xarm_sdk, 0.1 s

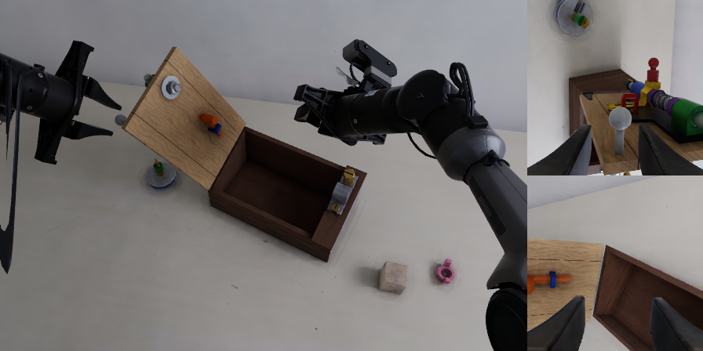R 470 -52 235, 44 60 -67, 17 -79 -59, 43. L 380 250 270, 48 -36 -80, 82 -15 56, 33. Camera 9 -63 697, 59 12 -80, 20 -98 0
right.set_servo_cartesian([470.4, -51.6, 235.1, -138.3, -26.6, -9.7])
right.set_gripper_position(370)
left.set_servo_cartesian([380.3, 249.9, 269.6, 145.1, 12.6, 70.8])
left.set_gripper_position(283)

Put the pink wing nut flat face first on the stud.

right.set_servo_cartesian([459.7, -130.3, 191.8, -151.6, -22.5, -6.7])
right.set_gripper_position(359)
left.set_servo_cartesian([380.3, 249.7, 269.8, 145.0, 12.6, 70.7])
left.set_gripper_position(288)
